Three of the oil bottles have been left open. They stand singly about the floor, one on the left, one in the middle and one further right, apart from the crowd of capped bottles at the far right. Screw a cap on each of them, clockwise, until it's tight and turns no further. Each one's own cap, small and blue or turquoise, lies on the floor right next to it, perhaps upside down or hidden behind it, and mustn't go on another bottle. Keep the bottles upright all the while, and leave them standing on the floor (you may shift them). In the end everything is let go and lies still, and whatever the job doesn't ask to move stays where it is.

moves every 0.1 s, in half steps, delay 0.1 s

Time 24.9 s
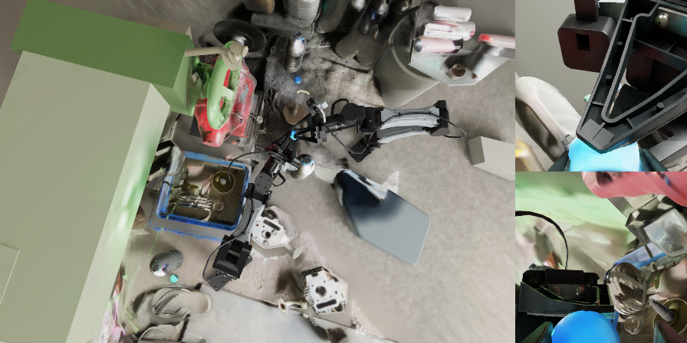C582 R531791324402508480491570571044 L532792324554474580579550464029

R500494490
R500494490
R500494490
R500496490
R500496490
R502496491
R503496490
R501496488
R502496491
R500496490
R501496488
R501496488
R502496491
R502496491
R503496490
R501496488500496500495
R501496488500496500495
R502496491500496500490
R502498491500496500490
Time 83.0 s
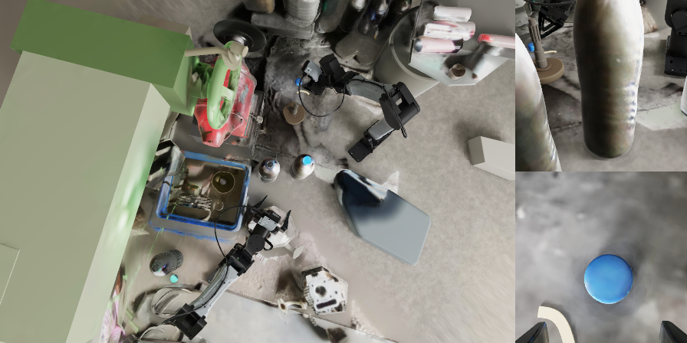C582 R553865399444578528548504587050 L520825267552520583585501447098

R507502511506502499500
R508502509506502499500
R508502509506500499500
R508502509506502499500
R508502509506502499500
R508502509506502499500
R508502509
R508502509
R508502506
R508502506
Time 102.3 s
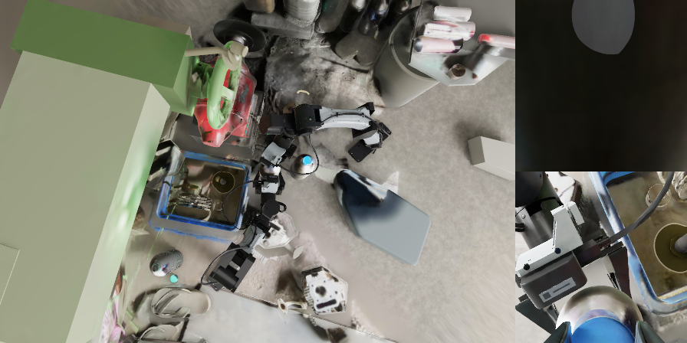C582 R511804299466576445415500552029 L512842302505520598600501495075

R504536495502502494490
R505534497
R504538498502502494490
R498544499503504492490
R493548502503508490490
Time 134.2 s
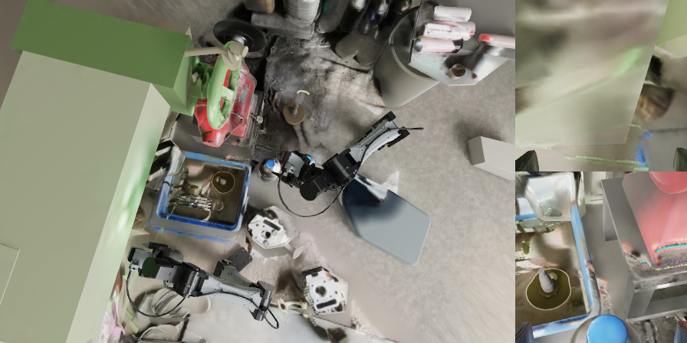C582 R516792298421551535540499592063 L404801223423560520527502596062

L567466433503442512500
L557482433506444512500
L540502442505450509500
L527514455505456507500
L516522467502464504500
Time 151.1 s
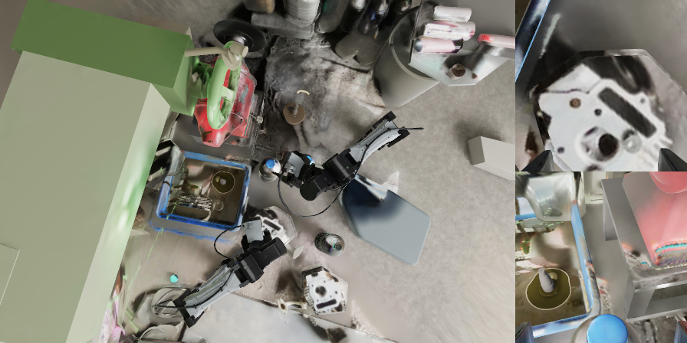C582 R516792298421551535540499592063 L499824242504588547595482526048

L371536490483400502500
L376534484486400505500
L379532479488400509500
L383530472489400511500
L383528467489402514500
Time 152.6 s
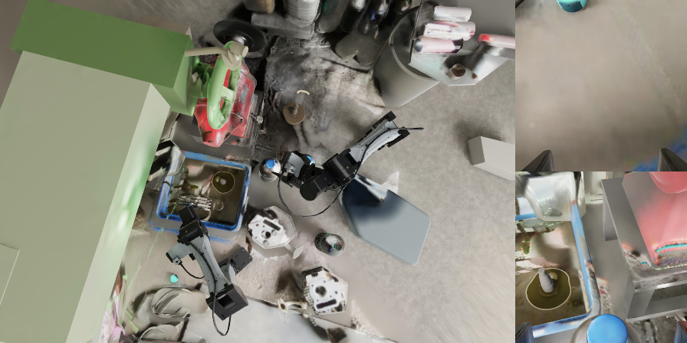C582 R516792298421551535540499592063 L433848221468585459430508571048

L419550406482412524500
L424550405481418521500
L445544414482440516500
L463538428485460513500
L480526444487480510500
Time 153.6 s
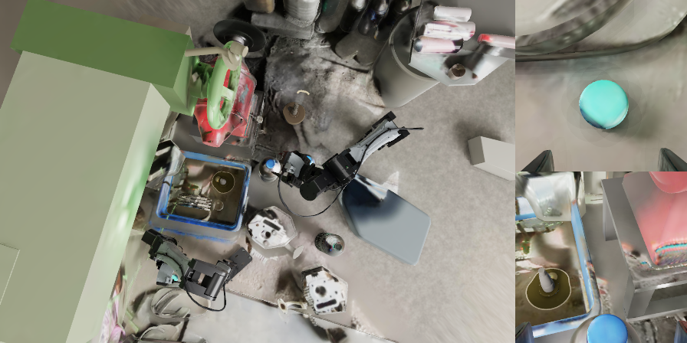C582 R516792298421551535540499592063 L416865200490579440401500515048

L498496483490500500500
L498496483490500500500
L500496484490500500500
L498496486490500500500
L498496486490500500500
L497496485490500500500
L497496485490500500500
L497496485490500503500
L495494486490500503500
L498494486490500500500
L498494486490500500500
L497494485492500501500
L497494485492500501500
L498494486492500501500
L497494488492502501500
L497494488490502503500
L498494486490500500500
L498494486490500500500
L497494488490500503500
L497494488490500503500
L497494488490500503500
L493508469486500502500
L491522453483502502500
L495532448484502498500
L500530452485502493500
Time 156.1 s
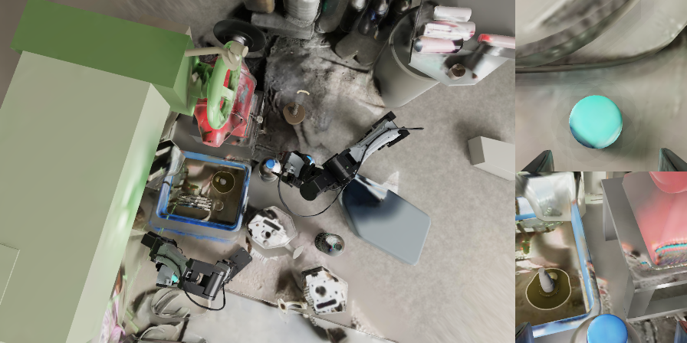C582 R516792298421551535540499592063 L415868197489577438401497514048

L500522462488504493500
L502518466491504493500
L502514471492504494500
L504512475492502494500
L505506481492502494500
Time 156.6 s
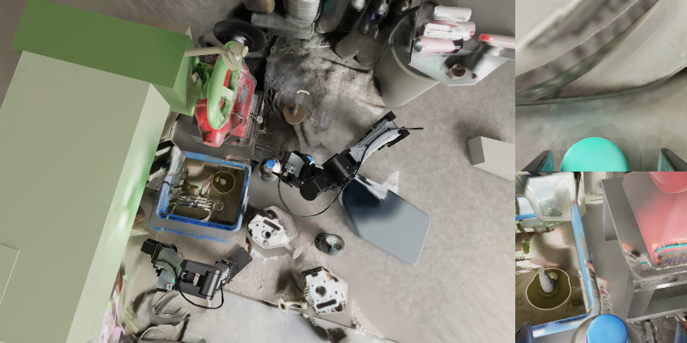C582 R516792298421551535540499592063 L414873191489576436401498514048

L505502484492502494500
L501498488492502497500
L499496489493502499500
L499496489493502499500
L500496490493502499500
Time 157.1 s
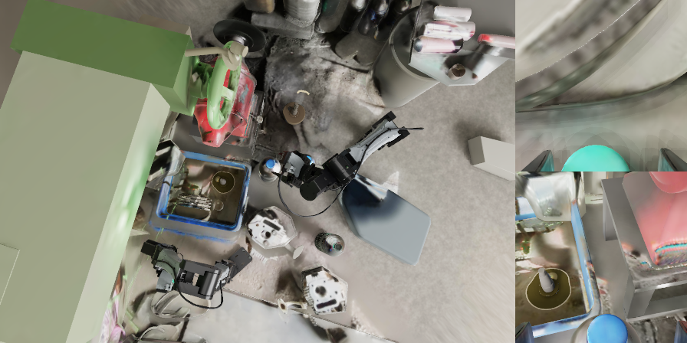C582 R516792298421551535540499592063 L414874191489576436401499515048

L503496490494500498500
L503496490494500498500
L503496490494500498500
L500496490
L500498490
L500498490
L500496490493500499500
L503496490494500498500
L503496490494500498500
L502498491
L500498490
L500498490
L503498490494500498500
L503496490494500498500
L503496490494500498500
L502498491
L500498490
L500496490
L503498490494500498500
L502498491494500498500
L502498491
L503496490493500499500
L500496490
L500496490496500499495
L503498490494500498495
L503498490494500498490
L502498491494500498490
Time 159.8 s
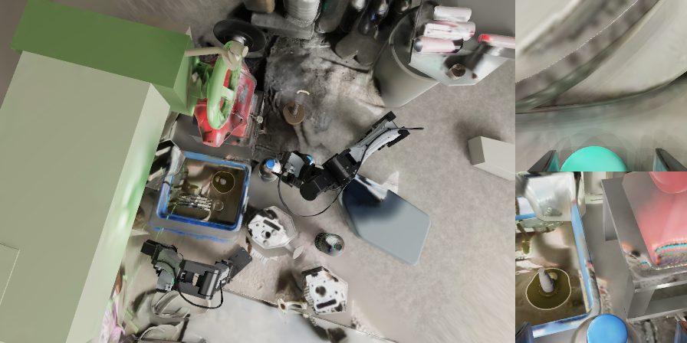C582 R516792298421551535540499592063 L414874191489576436401499516042

L503498490494500498490
L502498491496500499490
L502496491496500499490
L503498490494500498490
L502498491494500498495
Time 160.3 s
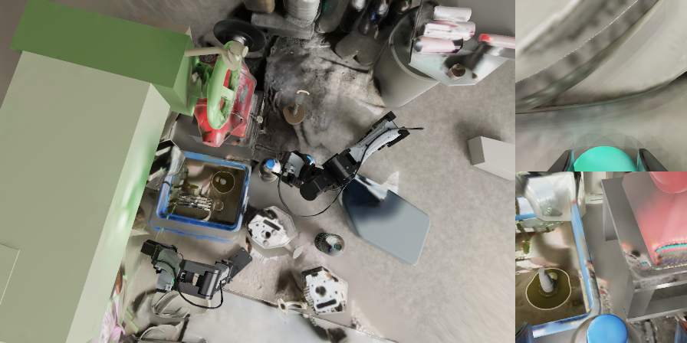C582 R516792298421551535540499592063 L414874191489576436401499516029

L502496491496500499495
L502496491496500499495
L503498490494500498505
L503498490
L502496491
L503498490
L502498491
L502498491
L502498491
L502498491
L502498491
L502498491
L501498493
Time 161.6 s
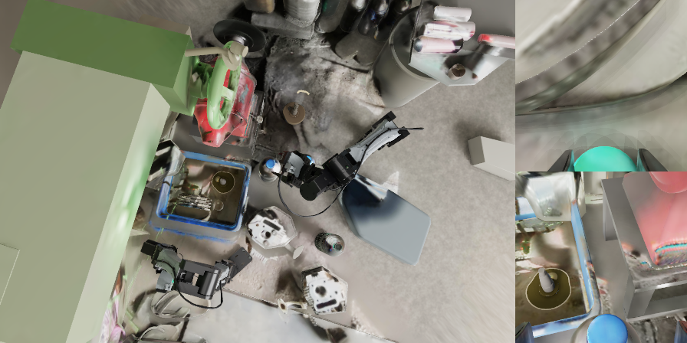C582 R516792298421551535540499592063 L414874190489576435401500516029

L499498494
L501498496
L501498496
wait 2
R525492481499492494500 L512476517500502497500
R550482463500484490500 L522454537499504492500
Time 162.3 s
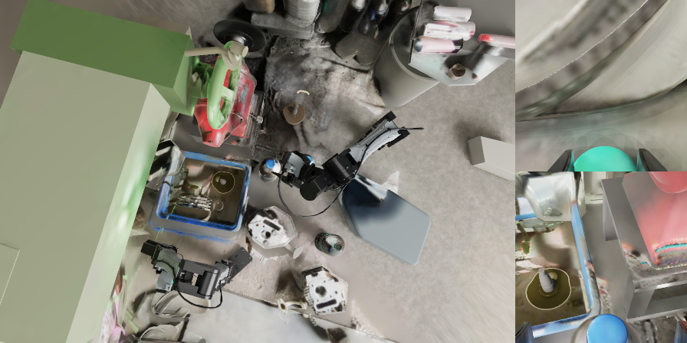C582 R517793298422551535540498592063 L414874190491575434401502516029

R556474432495456483535 L534428573505528491500
R549468414486434479535 L531412606514548498500
R545478413488414473518 L550408615524566496500
R546486409491400473500 L561414616530574491500
R550494404491392475500 L573422611532580485500
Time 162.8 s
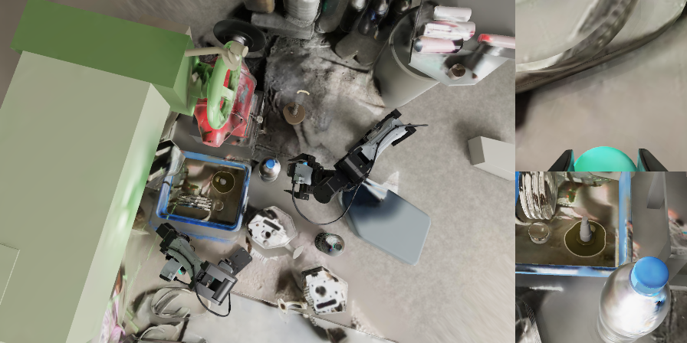C582 R526791286423563509508496600097 L426859203481575436412516546029

R551504403493388477500 L580428606535586482500
R552514408495386481500 L586436598534588479500
R553522409492384484500 L592440593534588479500
R559522412489384489500 L599444585534588476500
R563520413485384490500 L604448579533588475500
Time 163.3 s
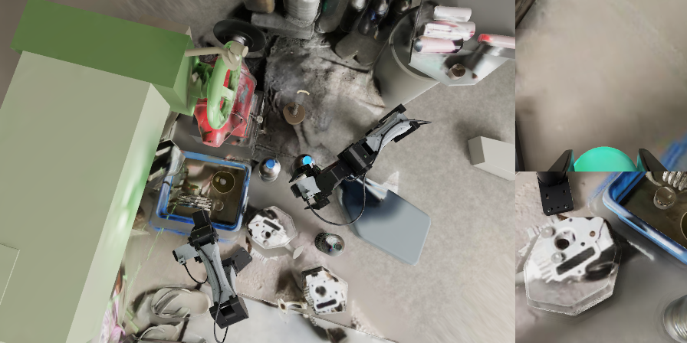C582 R535793270443572461446504584097 L442845221458586470459512590029

R565522414478384496500 L612448568531588473500
R564528415475384496500 L618448560527590473500
R563542417470384497500 L627448549524590473500
R563544420464386497500 L632446540519590472500
R569542425454390500500 L638442524515590474500
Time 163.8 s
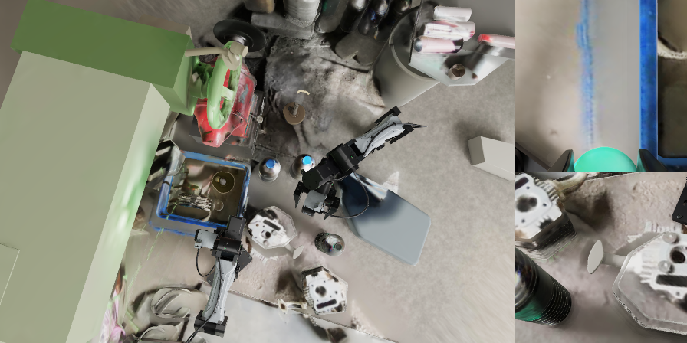C582 R546796255485567427406513531097 L464835235464593512524496597029

R573536430448394502500 L643438515514592475500
R573538433439402500500 L648434499512594479500
R571538431434408499500 L649432488511594483500
R568536436437422496500 L651430473509592489500
R564530438437434496500 L650428465511590493500
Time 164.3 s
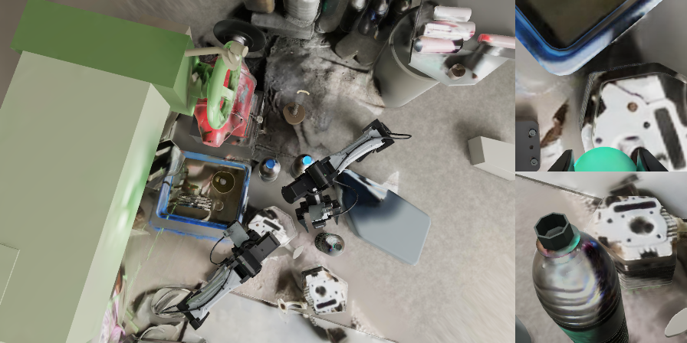C582 R557807243534545417406514469097 L494823238492592537579483559029

R549516450444452497500 L646424457514586495500
R536508460451466497500 L639424452520582498500
R520498475464480497500 L638422448523578500500
R511496486477488494500 L636420446527576501500
R503498492485492493500 L638424450530572503500
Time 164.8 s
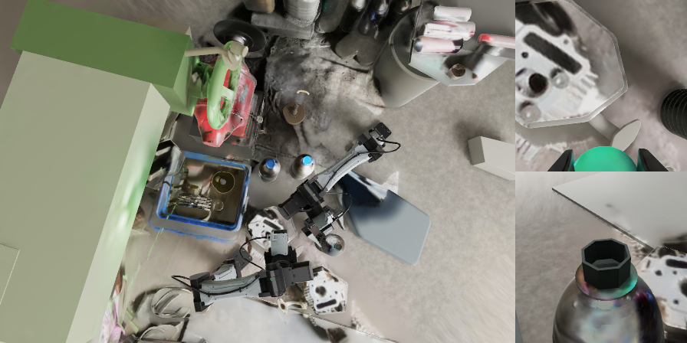C582 R566811235555526421418502444097 L525811229516589543598481503029

R501502493491496493500 L638430453533568506500
R497502490491496495500 L636442466534558509500
R499498492492498494500 L630454477534550512500
R501498493493498492500 L606468494530538511500
R501498493495498491500 L584478503527530511500
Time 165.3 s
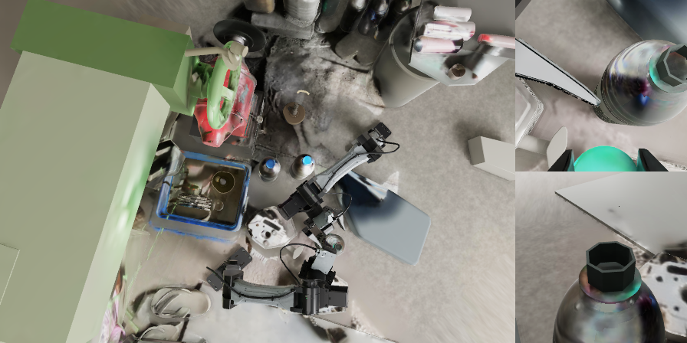C582 R566811235556524421418501442097 L555802222529582550592491462029

R502498494495498491500 L561480507519522508500
R502498494495498491500 L549482505516516505500
R502498494495496491500 L529484502510510500500
R502498494495498491500 L513484500506506499500
R501498493493498492500 L502482497502504497500
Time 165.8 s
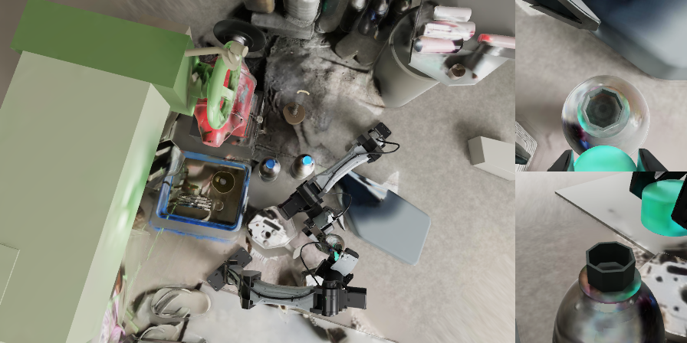C582 R566811235556524421418501442097 L566802223529578556588502452029

R501498493493498492500 L504482495501504496500
R502498494495498491500 L502486494
R502498494495498491500 L502486494
R502498494496498489500 L502486494
R502498494496498489500 L502486494
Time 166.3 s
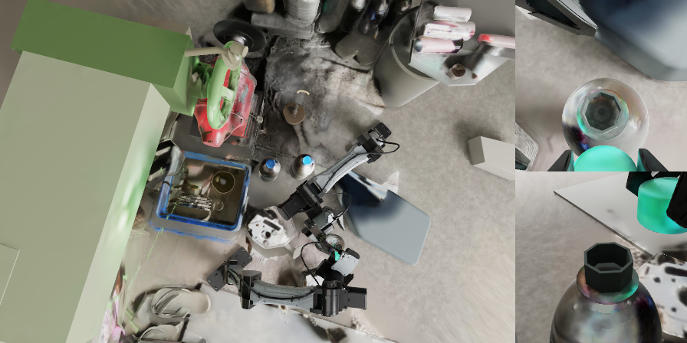C582 R566811235556524421418500442097 L566801223529578556587503451029

R502498494496498489500 L503486492
R502498494496498489500 L502488494
R502498494496498489500 L501494496
R502498494496498489500 L500498497
R501500496495498491500 L498498496
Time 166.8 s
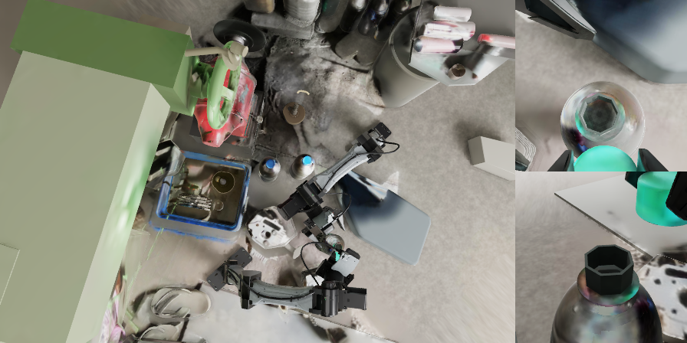C582 R566811235556523421419500442097 L567800223530577556587501451029

R501504496498498493500 L498498496
R500504497 L498498496
R498504499 L500498497
L498498496
L498498496
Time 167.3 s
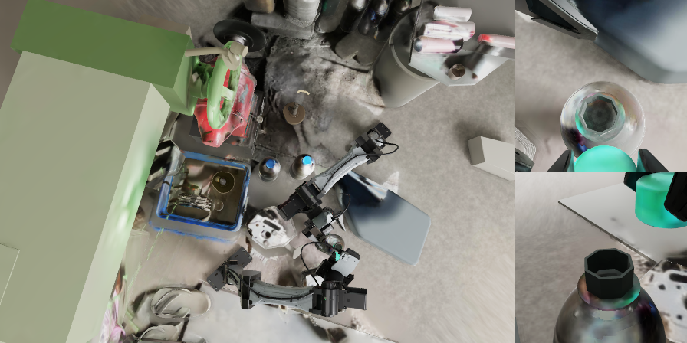C582 R566811235558520421419502442097 L567800223530577556587501451029

L498498496
L498498496
L498498496
R497498498 L500498497
R498496499 L500498497
L500498497
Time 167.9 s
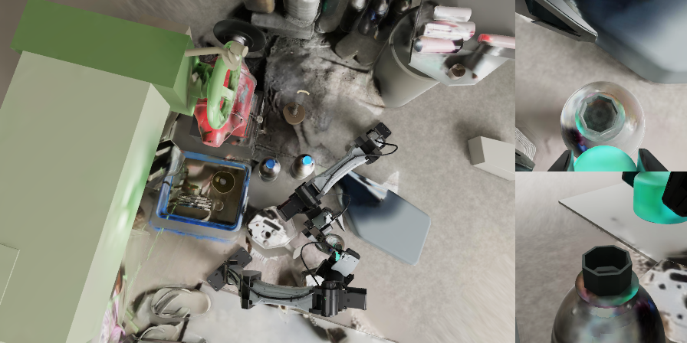C582 R566811234558520421419502441097 L567800223530577556587501451029

L500498497
L500498497
R505526491 L500498497
R509554482 L500498497
R519586482505502494500 L500498497
R527590488510502490500 L500498497
R531578493513504487500
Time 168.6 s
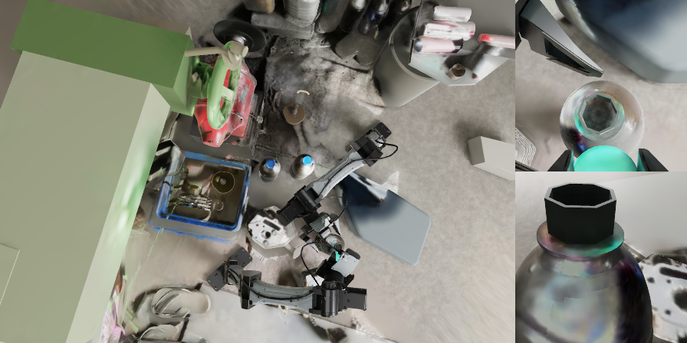C582 R565823230558519421420495441097 L567800223531577556587501451029

R528568494511504489500
R527556495514504488500
R522546497514504488500
R518534496511504493500
R514534498511504493500
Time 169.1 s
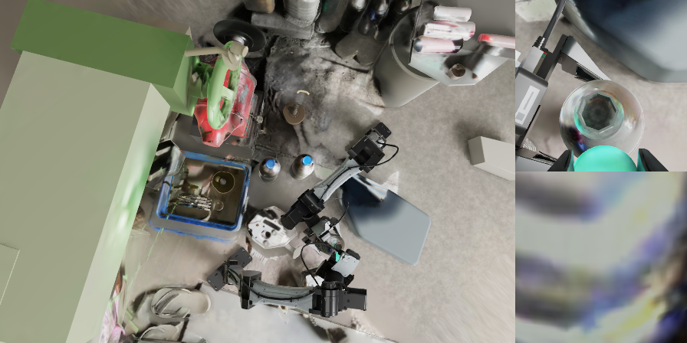C582 R569836227558518421420497440097 L567800223531577556587501451029

R512526501511504493500
R509520505511504493500
R507516508509504495500
R507512508508504496500
R507510508508502496500
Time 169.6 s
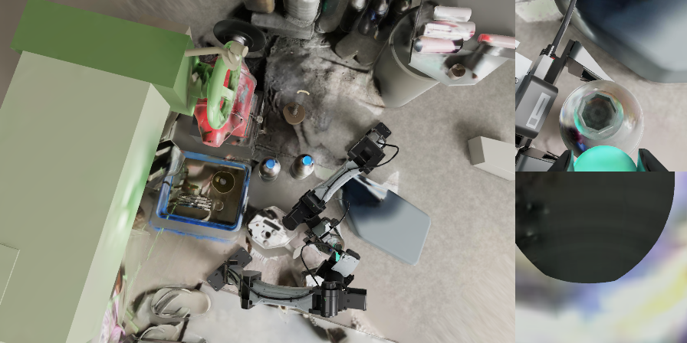C582 R570838226559518421420499440097 L567800223531577556587501451029

R505510507507502498500
R503508505506502499500
R502506504
R502506504
R502506504
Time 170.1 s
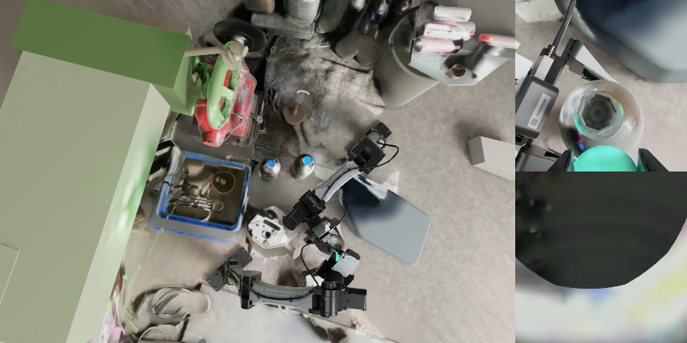C582 R571839226559518421420502440097 L567800223531577556587501451029

R502506504
R502506504
R502506504
R502506504
R502506504
R502506504
R502506504
R502506504
R503504502
R503504502
R503504502
R503504502
R503504502
R503504502
R503504502
R503504502
R505504504
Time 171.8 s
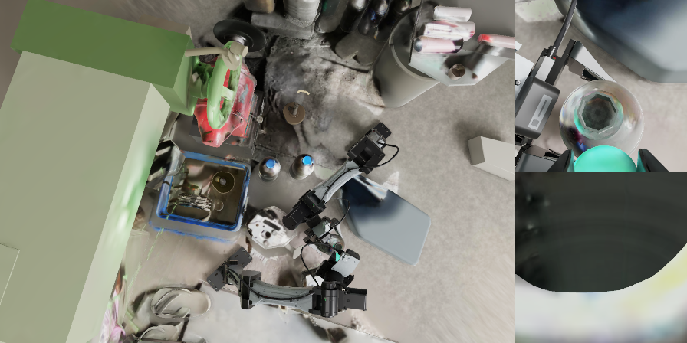C582 R570839226558519421419502441098 L567800223531577556587501451029

R503500502
R502496501
R500494500
R500494500499502502460
R500494500499502502460
